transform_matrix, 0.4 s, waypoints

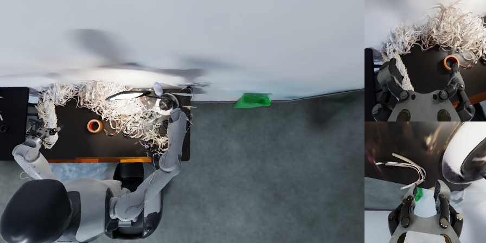R 506 -488 69, 13 -1 -99, 91 41 12, 45. L 461 336 251, 79 -23 -57, -30 -95 -3, 121. Camera 320 -509 1501, 10 0 -99, -2 -100 0
right matrix: -0.401 0.906 0.134 0.506 0.914 0.406 -0.012 -0.488 -0.065 0.117 -0.991 0.069; gripper: 0.045
left matrix: 0.537 -0.297 0.790 0.461 -0.190 -0.955 -0.230 0.336 0.822 -0.026 -0.569 0.251; gripper: 0.121

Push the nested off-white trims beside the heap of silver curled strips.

right matrix: -0.498 0.861 0.100 0.505 0.862 0.505 -0.049 -0.498 -0.092 0.062 -0.994 0.008; gripper: 0.044
